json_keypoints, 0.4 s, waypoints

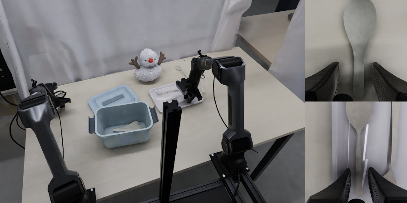R 390 -290 20, -1 13 -99, 99 17 1, 25. L 540 376 13, 42 -7 -90, -11 -99 2, 47. Camera -323 118 838, 66 -20 -72, -29 -96 0
{"right": {"points": [391.3, -305.7, 139.1, 367.5, -293.5, 20.0, 411.6, -285.9, 20.3]}, "left": {"points": [489.0, 383.9, 121.7, 536.0, 342.8, 13.9, 543.6, 409.2, 12.7]}}

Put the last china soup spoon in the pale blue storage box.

{"right": {"points": [390.0, -303.3, 132.8, 377.0, -287.6, 14.1, 396.8, -284.2, 14.1]}, "left": {"points": [491.2, 381.3, 118.3, 541.3, 360.7, 10.5, 544.0, 384.5, 9.9]}}
